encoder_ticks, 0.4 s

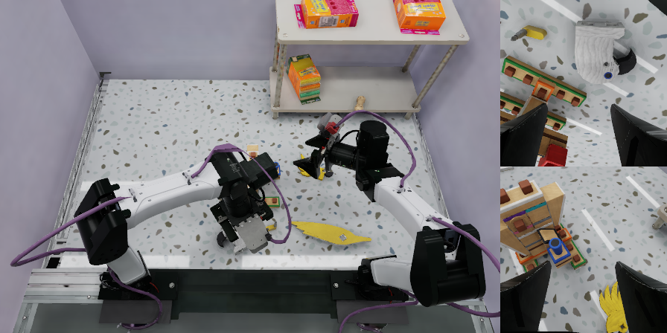R joints 10 72 39 11 -49 -18, 319 -132 178, 48 84 -26, 87 -49 0, 70. L joints -60 94 77 -68 11 89, 160 39 124, -13 -16 -98, -52 85 -8, 70. Camera -170 15 961, 49 0 -87, 0 -100 1
2161,2872,2486,2173,1488,1843,70,1369,3122,2925,1272,2170,3061,70

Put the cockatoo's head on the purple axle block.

2161,2872,2486,2173,1488,1843,71,1344,3154,2840,1343,2210,3050,71
